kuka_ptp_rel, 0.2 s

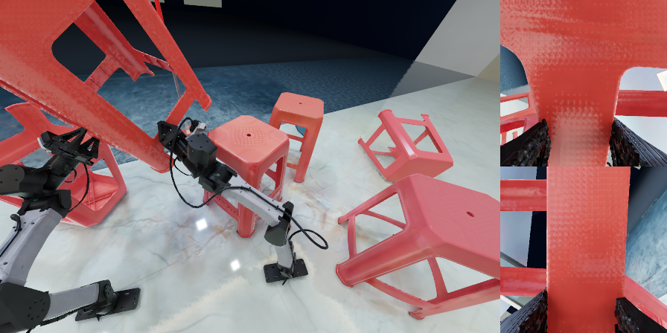R joints 56 111 128 -2 18 59, 355 69 568, 78 57 25, 44 -21 -87, 45. L joints 9 75 71 38 40 -104, 379 308 537, 72 -54 42, -43 13 89, 45. Camera -135 -100 879, 68 -17 -72, -17 -98 8

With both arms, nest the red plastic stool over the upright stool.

R: PTP_REL {A1 -1.03, A2 -4.73, A3 -2.76, A4 0.58, A5 1.30, A6 -0.46}
R: GRIP(0.0)
L: PTP_REL {A1 -5.88, A2 3.47, A3 10.54, A4 -8.91, A5 -2.06, A6 4.39}
L: GRIP(0.1)
